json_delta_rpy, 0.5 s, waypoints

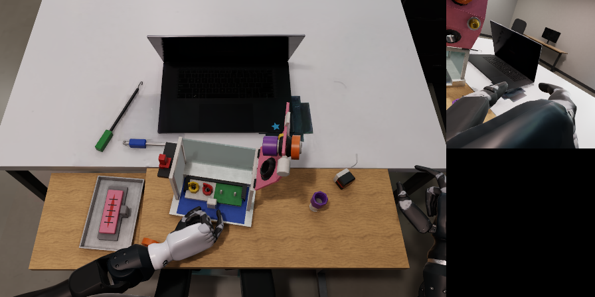R 451 -352 214, 73 68 -5, 65 -67 36, 41, tips 10 89 164, 11 150 178, -5 101 117, -19 108 113, -38 117 110. L 401 44 55, 94 -12 -33, -11 -99 4, 36, tips 10 101 159, 11 160 162, 26 112 111, 34 109 111, 57 108 108. Camera 133 -19 880, 47 4 -88, 9 -100 0

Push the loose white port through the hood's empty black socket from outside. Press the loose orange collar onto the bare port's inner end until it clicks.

{"right": {"position": {"x": 13.9, "y": 24.1, "z": -23.6}, "rotation": {"roll": -11.1, "pitch": 7.6, "yaw": 6.4}, "grip": 0.75, "thumb": {"thumb_x": 0.0, "thumb_y": 0.2, "thumb_z": -0.1}, "index": {"index_x": 0.1, "index_y": 1.0, "index_z": 0.0}}, "left": {"position": {"x": -59.8, "y": 62.1, "z": 25.3}, "rotation": {"roll": -4.4, "pitch": -7.3, "yaw": -4.2}, "grip": 0.82, "thumb": {"thumb_x": -0.4, "thumb_y": -3.1, "thumb_z": 0.6}, "index": {"index_x": -0.3, "index_y": 4.9, "index_z": 0.1}}}
